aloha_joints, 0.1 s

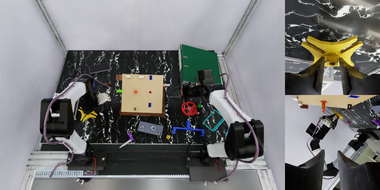R joints 7 78 54 -33 -49 83, 276 -117 210, 27 79 -56, -77 -18 -62, 24. L joints -2 94 59 -55 0 67, 261 331 59, 0 0 -100, -93 -36 0, 29. Camera -178 10 968, 51 1 -86, 0 -100 -1
[-0.033, 1.642, 1.022, -0.954, -0.003, 1.169, 0.34, 0.122, 1.365, 0.937, -0.572, -0.851, 1.456, 0.28]

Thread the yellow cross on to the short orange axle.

[-0.033, 1.651, 1.014, -0.942, -0.003, 1.168, 0.00, 0.122, 1.365, 0.937, -0.572, -0.851, 1.456, 0.28]
